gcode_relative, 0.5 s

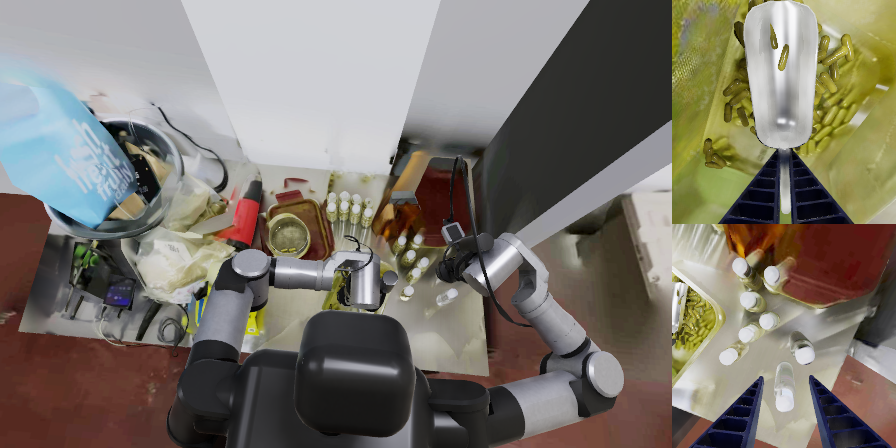R 342 -279 192, 23 11 -97, 42 -91 0, 46. L 257 -57 30, 1 0 -100, 16 -99 0, 10. Camera 72 4 1293, 31 2 -95, 9 -100 1

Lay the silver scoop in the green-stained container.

T1 G91 G1 X0.0 Y0.0 Z0.0 A0.0 B0.0 C0.0 S46.6
T2 G91 G1 X0.4 Y-0.2 Z0.5 A0.0 B0.0 C0.0 S32.6
